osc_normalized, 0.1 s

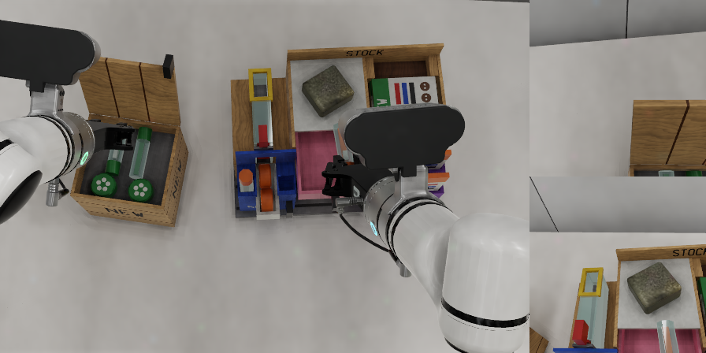R 398 -74 167, 53 19 -83, 17 -98 -12, 16. L 433 204 152, 42 -4 -91, -9 -100 0, 24. Camera 165 10 905, 28 1 -96, 5 -100 0

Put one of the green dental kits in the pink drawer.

[0.012, -0.079, 0.045, 0.002, 0.023, 0.056, 1.00, 0.000, 0.000, 0.000, 0.000, 0.000, 0.000, 0.25]
